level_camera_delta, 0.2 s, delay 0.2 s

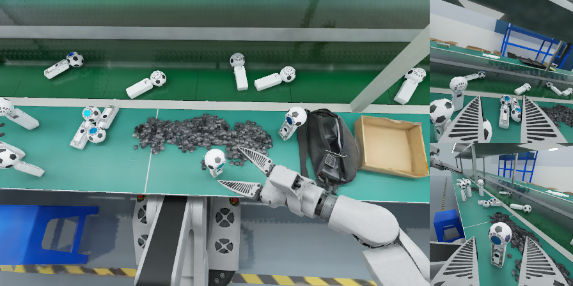R 32 591 177, -76 43 49, 52 -7 85, 99. L -646 516 211, 28 31 91, 95 -25 -20, 81. Camera 766, -3 92 39, 100 3 0

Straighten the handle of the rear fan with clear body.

R500500500500500500501 L562552553448508536488
